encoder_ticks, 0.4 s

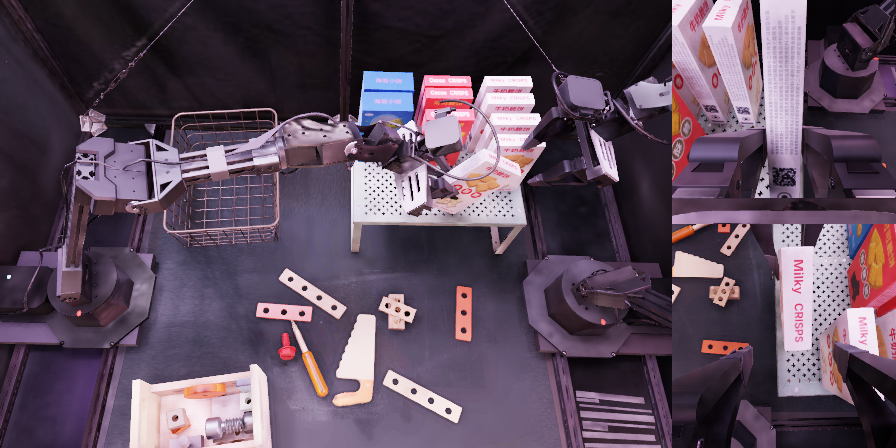R joints -72 -42 27 38 90 -69, 131 -291 328, 0 65 -76, 100 1 1, 57. L joints 14 28 -26 -17 32 20, 135 -185 250, 6 -84 -54, -100 -6 -1, 21. Camera -293 8 957, 44 0 -90, 2 -100 1
1228,1571,2352,2482,3074,1267,57,2207,2370,1757,1855,2417,2279,21

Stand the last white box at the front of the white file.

1228,1571,2352,2482,3074,1267,57,2192,2446,1602,1893,2469,2237,0
